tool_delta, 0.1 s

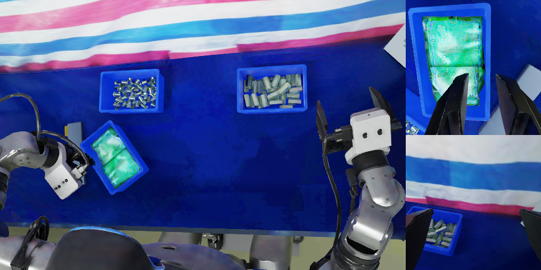R 77 680 135, -23 29 93, 97 5 23, 82. L -456 792 35, 25 95 -17, -82 11 -57, 25. Camera 885, -24 96 12, 97 24 0

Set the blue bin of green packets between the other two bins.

R500500500500500500500 L500503500501500498501
